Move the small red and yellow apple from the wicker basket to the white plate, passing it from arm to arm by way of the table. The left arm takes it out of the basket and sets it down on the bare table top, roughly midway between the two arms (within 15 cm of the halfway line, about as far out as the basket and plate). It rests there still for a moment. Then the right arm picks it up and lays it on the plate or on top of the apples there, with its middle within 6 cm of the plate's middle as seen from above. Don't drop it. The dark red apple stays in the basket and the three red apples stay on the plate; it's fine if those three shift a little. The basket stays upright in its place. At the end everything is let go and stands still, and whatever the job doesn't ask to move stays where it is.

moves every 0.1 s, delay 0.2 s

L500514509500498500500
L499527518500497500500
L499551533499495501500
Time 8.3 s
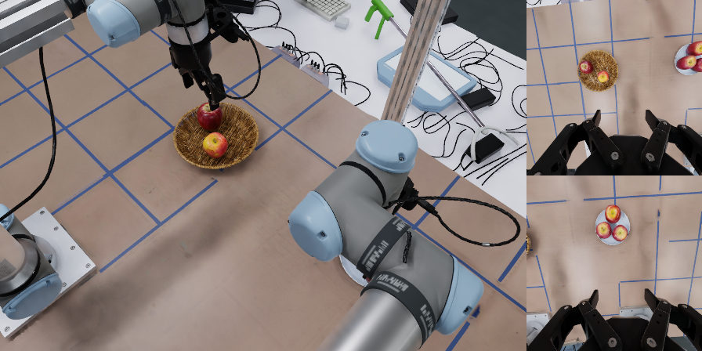C555 R536692337498600494568498427088 L464681427503600502566499425089

L498569545499493501500
L498584552499492501500
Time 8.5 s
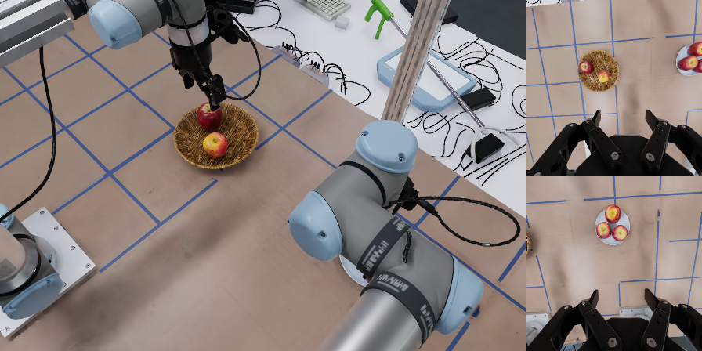C555 R536692337498600494568498427088 L464682428503600502567499426089

L498593556499491502500
L498599555499490502500
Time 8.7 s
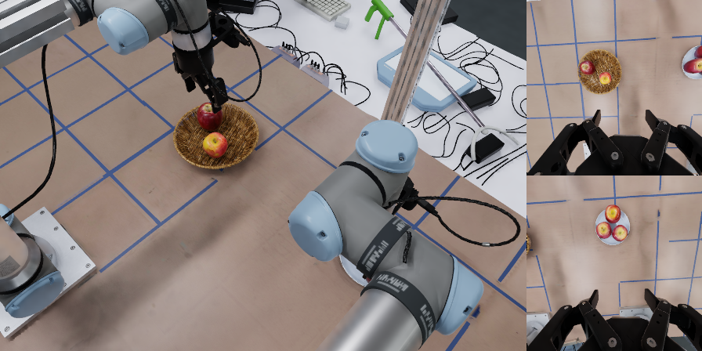C555 R536692337498600494568498427088 L464689432503600502569499427089

L497602554499489502500
L497605549499490502500
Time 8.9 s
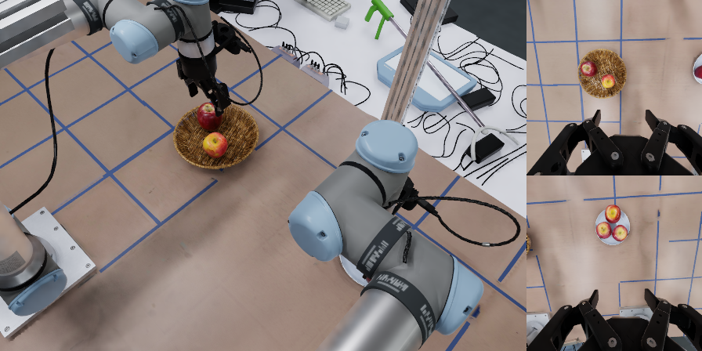C555 R536692337498600494568498427088 L464702440502600502572500430089

L497606545499490501500
L497595533499492501500
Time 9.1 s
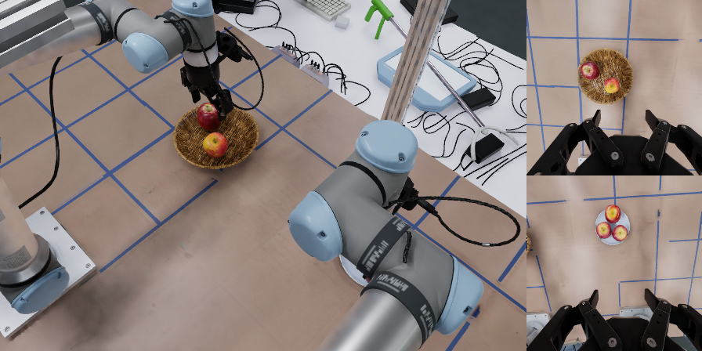C555 R536692337498600494568498427088 L464714447501600501575500434089

L498582524499493501500
L498557514499495501500
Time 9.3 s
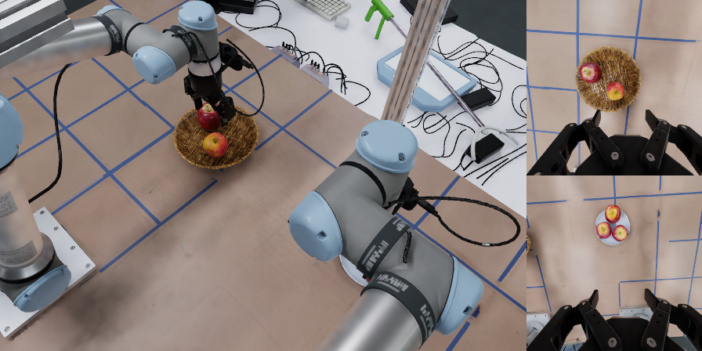C555 R536692337498600494568498427088 L464727453501600501577500437089

L499536508499497500500
L499520504
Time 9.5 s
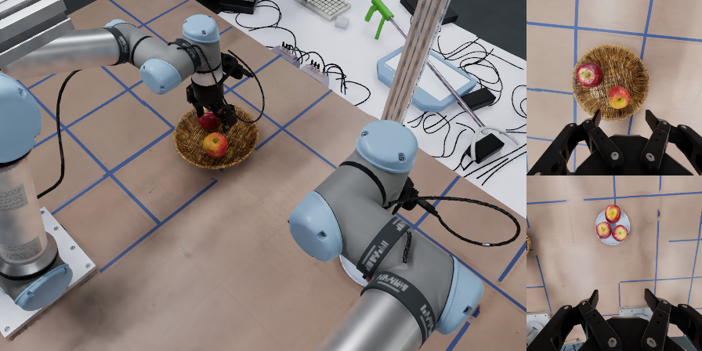C555 R536692337498600494568498427088 L464735455500600500579500439089

L499510502
L500505501
